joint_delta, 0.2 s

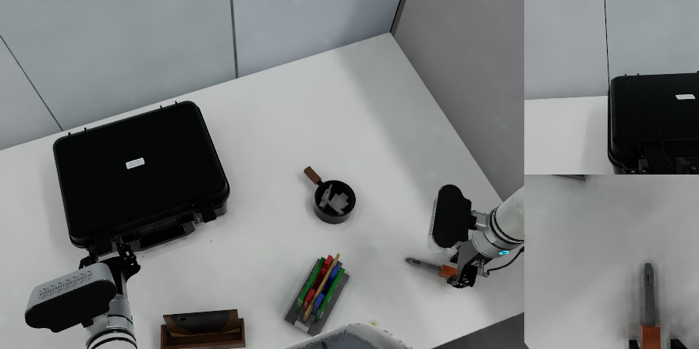R joints 17 68 -150 -72 -105 -38 146, 210 -403 24, 0 -1 -100, 78 -63 1, 34. L joints -19 -107 157 88 44 -66 -103, 411 152 138, 86 1 -52, 1 -100 0, 35. Camera 90 12 841, 45 -17 -88, -35 -94 0

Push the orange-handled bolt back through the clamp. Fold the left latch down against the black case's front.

R500517498519502506492501 L496505491526497482516488
